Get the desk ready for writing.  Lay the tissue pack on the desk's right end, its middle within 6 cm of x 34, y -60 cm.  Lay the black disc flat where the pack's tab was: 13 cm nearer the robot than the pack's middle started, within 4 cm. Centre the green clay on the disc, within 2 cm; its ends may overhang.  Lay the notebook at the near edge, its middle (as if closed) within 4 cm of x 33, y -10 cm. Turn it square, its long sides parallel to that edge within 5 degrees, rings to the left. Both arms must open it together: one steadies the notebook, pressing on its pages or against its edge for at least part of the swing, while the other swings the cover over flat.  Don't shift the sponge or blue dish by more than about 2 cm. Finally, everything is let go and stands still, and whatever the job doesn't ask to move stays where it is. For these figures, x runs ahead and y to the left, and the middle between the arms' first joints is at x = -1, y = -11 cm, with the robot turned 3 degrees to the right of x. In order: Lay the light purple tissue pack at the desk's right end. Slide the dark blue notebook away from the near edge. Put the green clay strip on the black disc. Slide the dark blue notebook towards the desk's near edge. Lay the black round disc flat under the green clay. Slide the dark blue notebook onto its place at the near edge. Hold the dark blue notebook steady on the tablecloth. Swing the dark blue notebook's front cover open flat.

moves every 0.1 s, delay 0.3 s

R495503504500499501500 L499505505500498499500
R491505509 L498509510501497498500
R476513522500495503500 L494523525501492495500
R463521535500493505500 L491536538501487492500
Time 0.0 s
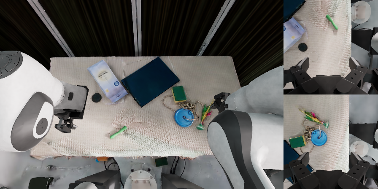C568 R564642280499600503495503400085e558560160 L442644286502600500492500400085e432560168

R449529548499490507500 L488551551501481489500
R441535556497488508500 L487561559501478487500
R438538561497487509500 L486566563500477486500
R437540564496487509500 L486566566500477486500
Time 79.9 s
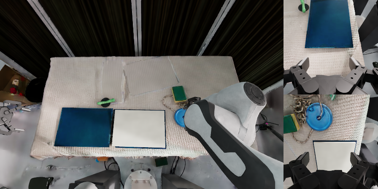C568 R548675289473596503496502400085e560552187 L367686289557582498497499400085e413563239

R501497489
R499497494
R498498498
hold
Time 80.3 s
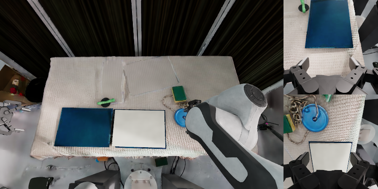C568 R549675285474597500499500400085e560552184 L367686289558582498497500400085e413562239

R498501501
R498502502
R499502502
R500502502
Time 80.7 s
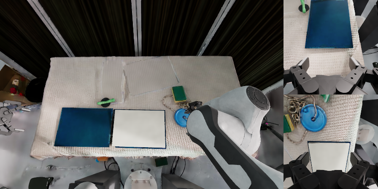C568 R549674284474597500498500400085e561552182 L367685289558582498497500400085e413562239

R500502502
R501502502
R501502502
R500502502
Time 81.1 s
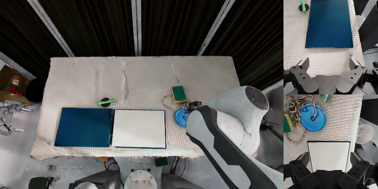C568 R548674284474597500498500400085e561552182 L367686289557582498497500400085e413562239

R500501502
R500501503
R500500503
R500499503
R500499504
R500499503
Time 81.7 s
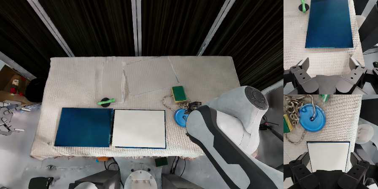C568 R548675284474597500498499400085e561552182 L367686289557582498497500400085e413562239

R500499502
hold
hold
hold
hold
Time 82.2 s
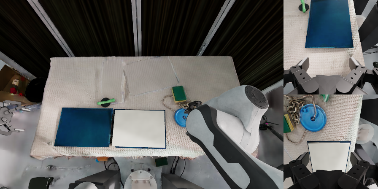C568 R548675284474597500498499400085e561552183 L367686289557582498497500400085e413562239

hold
hold
hold
hold
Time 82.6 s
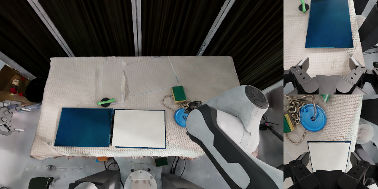C568 R548674284474597500498499400085e561552183 L367686289557582498497500400085e413562239

hold
hold
hold
hold
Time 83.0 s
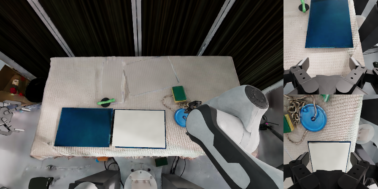C568 R548674284474597500498499400085e561552183 L367686289557582498497500400085e413562239

hold
hold
hold
hold
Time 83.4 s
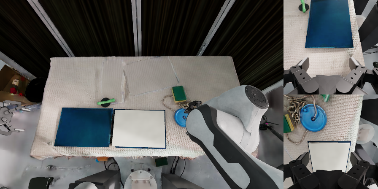C568 R548674284474597500498499400085e561552183 L367686289557582498497500400085e413562239

done
